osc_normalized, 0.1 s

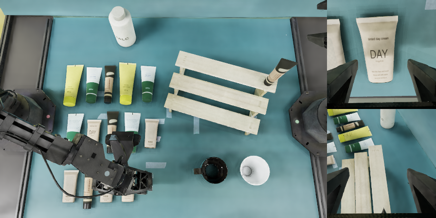R 90 -254 404, 33 80 -50, 92 -39 0, 62. L -193 121 40, -10 0 -99, 1 -100 0, 55. Camera -173 -2 778, 27 3 -96, 2 -100 -3

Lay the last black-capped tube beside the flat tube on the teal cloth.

[0.000, 0.000, 0.000, 0.000, 0.000, 0.000, -1.00, 0.062, -0.083, 0.055, -0.045, -0.104, -0.038, -0.77]
